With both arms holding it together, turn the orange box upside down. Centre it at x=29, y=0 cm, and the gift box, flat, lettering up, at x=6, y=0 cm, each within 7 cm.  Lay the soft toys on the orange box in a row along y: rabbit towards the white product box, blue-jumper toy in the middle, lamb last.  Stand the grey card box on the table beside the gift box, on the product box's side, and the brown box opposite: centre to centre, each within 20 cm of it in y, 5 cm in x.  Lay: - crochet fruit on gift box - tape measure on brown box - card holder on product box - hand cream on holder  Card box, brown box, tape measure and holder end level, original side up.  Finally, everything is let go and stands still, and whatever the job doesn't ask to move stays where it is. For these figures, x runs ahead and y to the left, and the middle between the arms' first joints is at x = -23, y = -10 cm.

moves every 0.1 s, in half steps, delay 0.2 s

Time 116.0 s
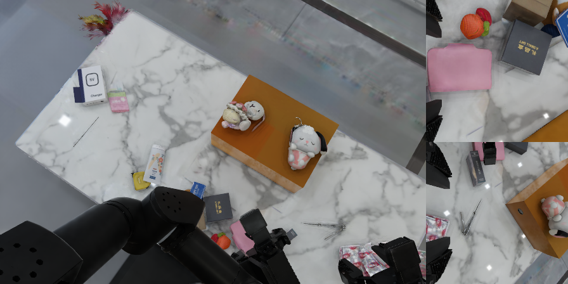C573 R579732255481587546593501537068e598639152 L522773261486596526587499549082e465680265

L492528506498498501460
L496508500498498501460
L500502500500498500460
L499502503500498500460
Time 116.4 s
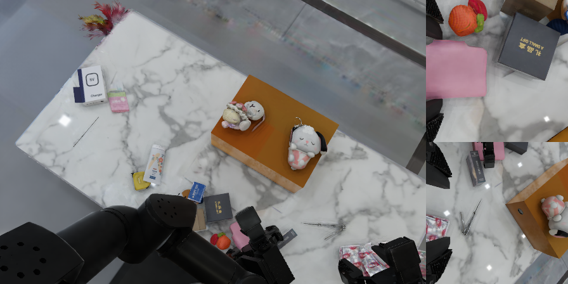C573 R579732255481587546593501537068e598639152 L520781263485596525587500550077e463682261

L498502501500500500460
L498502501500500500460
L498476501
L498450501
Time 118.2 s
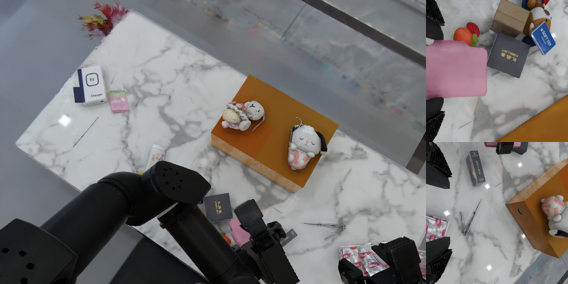C573 R579732255481587546593501537068e598639152 L517760265486596525587500550075e464672278

L450498553502504499490
L470500534
L470498534500504500490e471478532
L461496543e459472539
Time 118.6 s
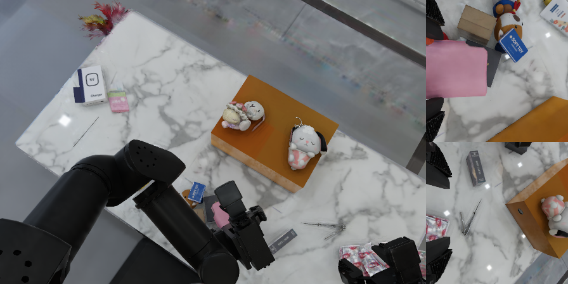C573 R579732255481587546593501537068e598639152 L507760275485595526588500548075e452670286

L445498557502504499490
L467500533
L466500531
L460498541500504500490
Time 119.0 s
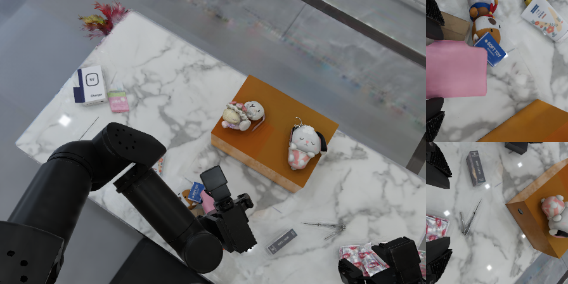C573 R579732255481587546593501537068e598639152 L499759283487596526589500545075e443666292

L444498555501504502490e442468527
L470496534e469474519
L467496533
L458498542502504499490
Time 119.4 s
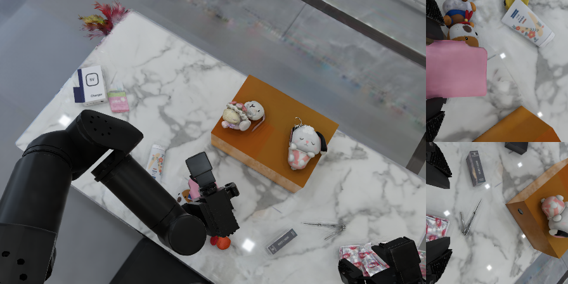C573 R579732255481587546593501537068e598639152 L490759291487595527590500543075e434662296

L444500555502502499490
L467498533
L467496533500502500490
L462496542
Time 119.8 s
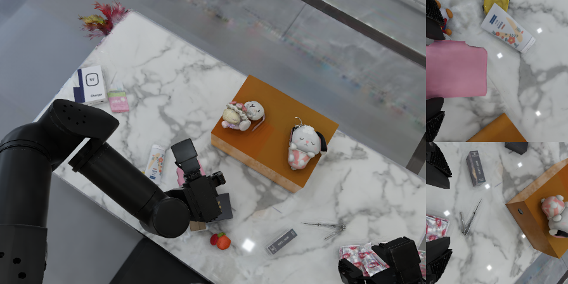C573 R579732255481587546593501537068e598639152 L481759299488595527591500541075e424657299

L448496558503502501490
L469498537
L468498535500502500490
L458498542499504498490
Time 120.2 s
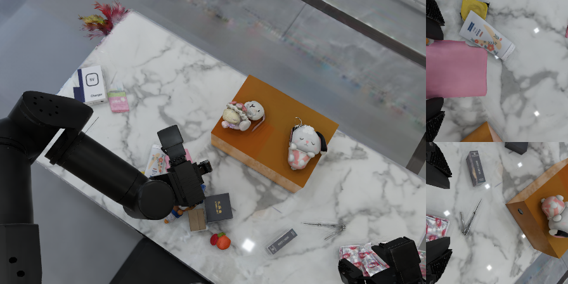C573 R579732255481587546593501537068e598639152 L473759307488595528592500539075e415652300

L445496557502502499490
L466496536
L467496538502502499490e464488490
L460498546e456482486
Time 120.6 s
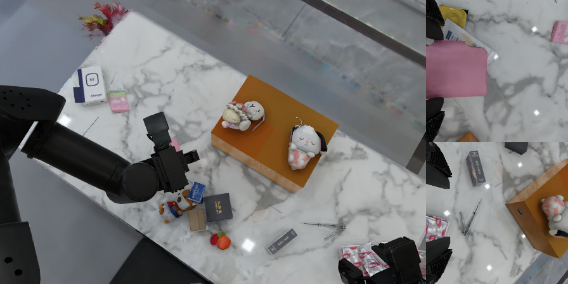C573 R579732255481587546593501537068e598639152 L465759314489595528593500536075e406647299

L443498558503502501490
L467498533
L468498535
L459498544500504500490
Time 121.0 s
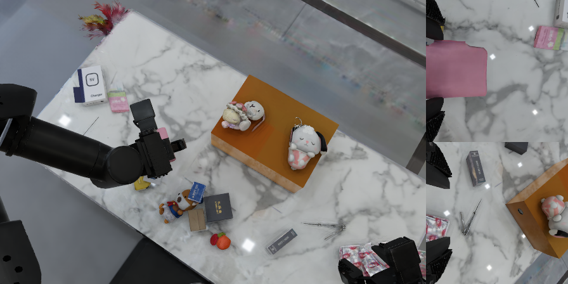C573 R579732255481587546593501537068e598639152 L457759322489595528594500534075e399643297

L442496560503504501490
L466496540
L464496537
L459498544499504498490
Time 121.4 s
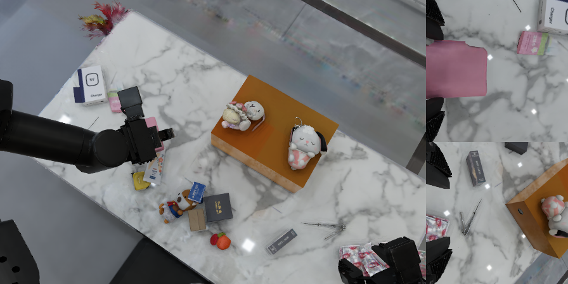C573 R579732255481587546593501537068e598639152 L448759330490595529595501531075e394639296

L443496558
L465494539
L469496537503502501490
L460498546502506499490
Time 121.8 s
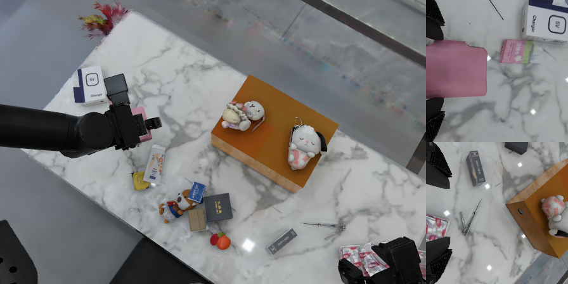C573 R579732255481587546593501537068e598639152 L440759338490595529595501530075e391636294

L443496558e481494487
L462494538e487500491
L465496534502502499490
L458500542
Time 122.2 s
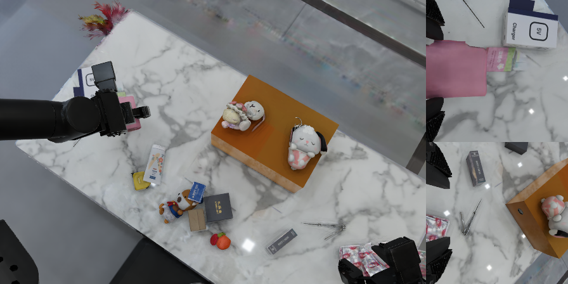C573 R579732255481587546593501537068e598639152 L432758346491595529596500528075e388634293

L440496560503502501490
L465494539
L465494539503502501490
L460498546502506499490
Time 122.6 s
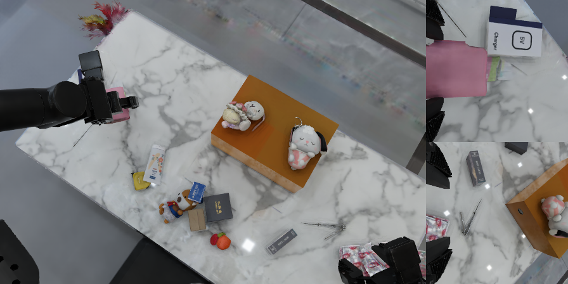C573 R579732255481587546593501537068e598639152 L423758354492595530597500525075e388634293

L446496559
L468496535
L470496534501504502490
L461498545500506500490
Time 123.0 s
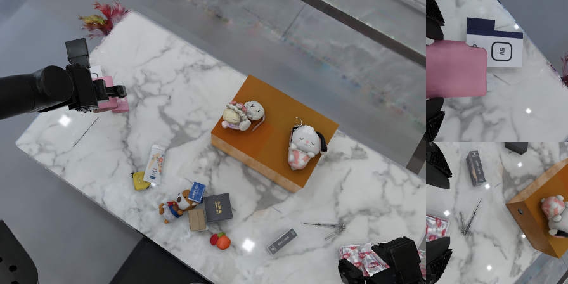C573 R579732255481587546593501537068e598639152 L414758362493595530597500523075e389634293

L445496557
L465498534503502501490
L470512530501504502490
L463526535500506500490
